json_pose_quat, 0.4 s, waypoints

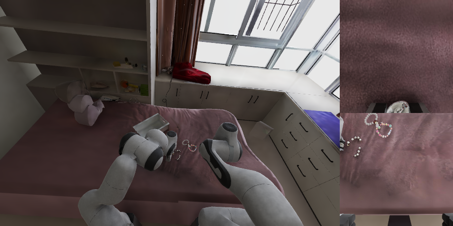R 337 -280 356, 4 2 -100, -1 -100 -2, 78. L 513 -16 28, 0 1 -100, 98 -19 0, 20. Camera -111 -7 1148, 71 1 -71, 4 -100 3
{"right": {"position": [0.337, -0.280, 0.356], "rotation": [0.009, -1.000, 0.004, -0.018], "gripper": 0.078}, "left": {"position": [0.513, -0.016, 0.028], "rotation": [0.002, -0.773, -0.635, -0.002], "gripper": 0.020}}

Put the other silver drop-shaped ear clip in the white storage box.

{"left": {"position": [0.536, 0.001, 0.090], "rotation": [0.004, -0.799, -0.601, 0.001], "gripper": 0.018}}
